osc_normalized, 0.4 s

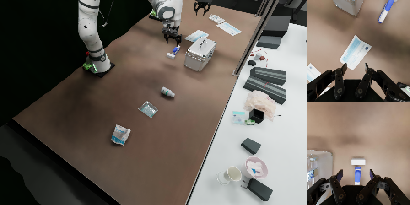R 420 -87 126, 1 1 -100, -100 -3 -1, 87. L 484 334 220, 0 0 -100, -93 -37 0, 62. Camera 860 -1137 868, -29 50 -81, 86 51 1

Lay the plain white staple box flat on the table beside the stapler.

[-0.001, -0.003, 0.001, 0.000, 0.000, 0.000, -0.98, 0.000, 0.000, 0.000, 0.000, 0.000, 0.000, -0.43]
